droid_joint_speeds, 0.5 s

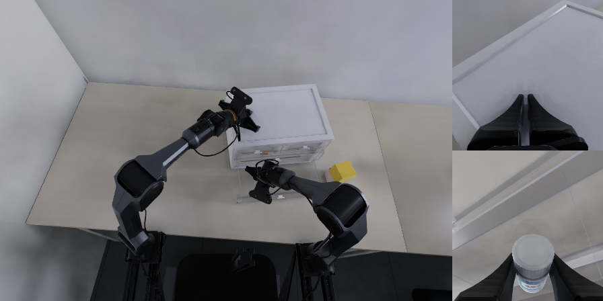R joints 37 101 -50 -25 38 -96, 266 -126 49, 28 -10 -95, 36 93 0, 36. L joints -40 107 -88 -2 22 3, 435 -35 243, 63 -49 -60, -61 -79 0, 3. Camera -91 24 969, 45 1 -89, 6 -100 2

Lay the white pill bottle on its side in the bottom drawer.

[0.00, 0.00, -0.01, 0.01, 0.01, -0.02, 0.47, 0.00, 0.00, 0.00, 0.00, 0.00, -0.01, 0.97]
